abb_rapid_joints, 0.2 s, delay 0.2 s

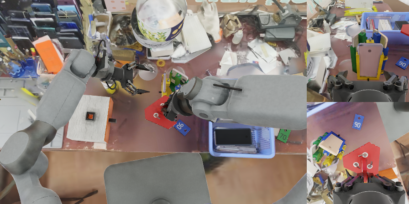R joints 74 54 -117 123 -59 31 -8, 391 -60 257, 20 30 -93, -83 56 1, 10. L joints 0 -67 48 -51 -32 -4 65, 540 -34 121, -14 -80 -59, -99 17 0, 89. Camera 177 11 1228, 24 -4 -97, -18 -98 0
T_ROB_R: MoveAbsJ [73.8,54.5,-116.9,122.5,-59.5,31.5,-8.3], vmax, fine, tool0;
T_ROB_R: g_MoveTo 9.9;
T_ROB_L: MoveAbsJ [-0.4,-66.6,47.8,-50.6,-31.6,-3.8,65.1], vmax, fine, tool0;
T_ROB_L: g_MoveTo 89.2;

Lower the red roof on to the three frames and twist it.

T_ROB_R: MoveAbsJ [83.1,52.7,-123.3,120.7,-53.2,33.6,-7.5], vmax, fine, tool0;
T_ROB_R: g_MoveTo 0.0;
T_ROB_L: g_MoveTo 89.4;
